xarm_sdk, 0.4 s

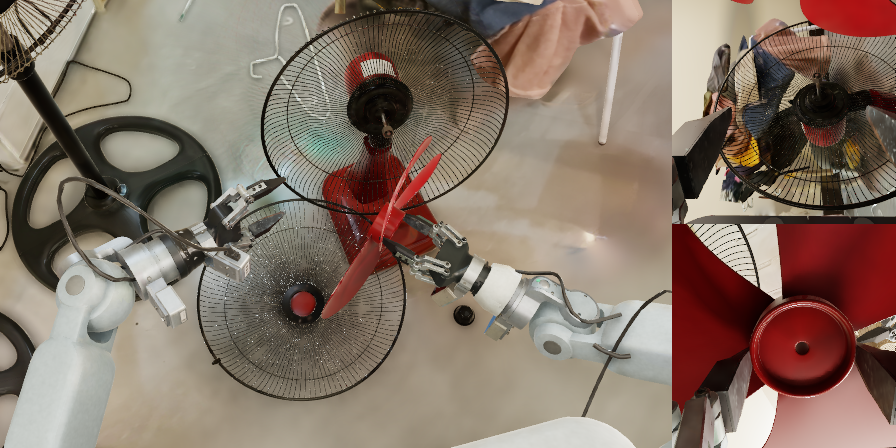R 474 -76 472, 71 70 9, -68 65 35, 64. L 536 84 537, 36 -92 -17, -15 12 -98, 84. Camera 81 118 1433, 40 -10 -91, -25 -97 0
right.set_servo_cartesian([474.4, -76.4, 472.3, 76.0, 68.8, 121.3])
right.set_gripper_position(538)
left.set_servo_cartesian([536.3, 83.8, 537.3, -99.7, -5.3, -157.6])
left.set_gripper_position(703)

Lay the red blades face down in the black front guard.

right.set_servo_cartesian([459.9, -73.7, 467.1, 61.0, 69.2, 116.5])
right.set_gripper_position(187)
left.set_servo_cartesian([486.8, 60.6, 511.1, -100.9, 2.8, -164.8])
left.set_gripper_position(713)
